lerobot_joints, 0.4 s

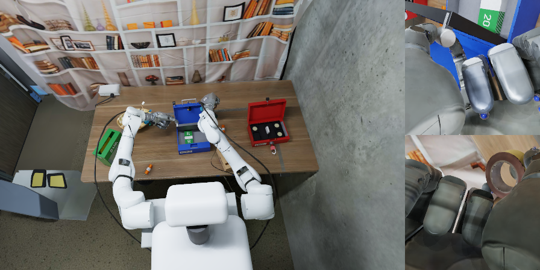R joints -32 -12 -32 -104 -113 -4 63, 659 -129 221, 31 -55 -77, -92 1 -38, 52, tips -60 -130 238, -59 -193 237, -27 -142 136, -6 -143 132, 16 -145 129. L joints 16 29 25 -73 -1 48 -64, 587 95 171, -41 -89 -20, 42 1 -91, 15, tips -46 156 224, -45 182 225, -21 153 127, 0 156 123, 20 157 118. Camera -143 -14 1345, 47 -3 -88, -8 -100 -1
{"right_j1.pos": -31.9, "right_j2.pos": -12.0, "right_j3.pos": -31.8, "right_j4.pos": -104.2, "right_j5.pos": -112.8, "right_j6.pos": -4.5, "right_j7.pos": 62.8, "right_grip.pos": 54, "right_thumb_x.pos": -60.1, "right_thumb_y.pos": -129.7, "right_thumb_z.pos": 237.5, "right_index_x.pos": -59.4, "right_index_y.pos": -193.3, "right_index_z.pos": 236.5, "right_middle_x.pos": -26.7, "right_middle_y.pos": -141.9, "right_middle_z.pos": 136.5, "right_ring_x.pos": -5.7, "right_ring_y.pos": -143.5, "right_ring_z.pos": 132.1, "right_little_x.pos": 15.8, "right_little_y.pos": -145.2, "right_little_z.pos": 128.5, "left_j1.pos": 16.3, "left_j2.pos": 29.5, "left_j3.pos": 25.0, "left_j4.pos": -73.1, "left_j5.pos": -1.3, "left_j6.pos": 48.5, "left_j7.pos": -64.1, "left_grip.pos": 16, "left_thumb_x.pos": -45.6, "left_thumb_y.pos": 156.5, "left_thumb_z.pos": 223.7, "left_index_x.pos": -45.1, "left_index_y.pos": 181.7, "left_index_z.pos": 225.4, "left_middle_x.pos": -21.4, "left_middle_y.pos": 153.1, "left_middle_z.pos": 127.5, "left_ring_x.pos": -0.4, "left_ring_y.pos": 155.9, "left_ring_z.pos": 123.1, "left_little_x.pos": 20.2, "left_little_y.pos": 157.3, "left_little_z.pos": 118.2}

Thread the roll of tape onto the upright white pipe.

{"right_j1.pos": -32.1, "right_j2.pos": -11.6, "right_j3.pos": -32.0, "right_j4.pos": -102.4, "right_j5.pos": -113.0, "right_j6.pos": -5.4, "right_j7.pos": 61.3, "right_grip.pos": 9, "right_thumb_x.pos": -60.2, "right_thumb_y.pos": -129.6, "right_thumb_z.pos": 237.5, "right_index_x.pos": -59.4, "right_index_y.pos": -193.3, "right_index_z.pos": 236.5, "right_middle_x.pos": -26.6, "right_middle_y.pos": -141.9, "right_middle_z.pos": 136.5, "right_ring_x.pos": -5.7, "right_ring_y.pos": -143.5, "right_ring_z.pos": 132.1, "right_little_x.pos": 15.8, "right_little_y.pos": -145.2, "right_little_z.pos": 128.5, "left_j1.pos": 16.3, "left_j2.pos": 29.5, "left_j3.pos": 25.0, "left_j4.pos": -73.1, "left_j5.pos": -1.3, "left_j6.pos": 48.5, "left_j7.pos": -64.1, "left_grip.pos": 0, "left_thumb_x.pos": -45.7, "left_thumb_y.pos": 156.3, "left_thumb_z.pos": 223.9, "left_index_x.pos": -45.0, "left_index_y.pos": 181.5, "left_index_z.pos": 225.3, "left_middle_x.pos": -21.4, "left_middle_y.pos": 153.1, "left_middle_z.pos": 127.5, "left_ring_x.pos": -0.4, "left_ring_y.pos": 155.8, "left_ring_z.pos": 123.1, "left_little_x.pos": 20.2, "left_little_y.pos": 157.3, "left_little_z.pos": 118.2}
